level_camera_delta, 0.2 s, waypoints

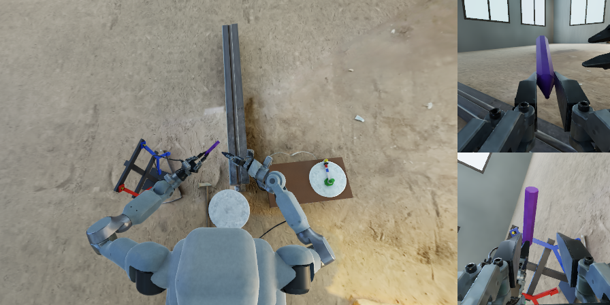R -31 1126 428, -83 16 54, 37 88 30, 36. L -128 1142 436, 76 -17 63, 64 0 -77, 16. Camera 1516, -1 93 36, 100 1 0

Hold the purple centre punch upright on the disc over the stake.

R486490517491499512500 L499501501500500500484
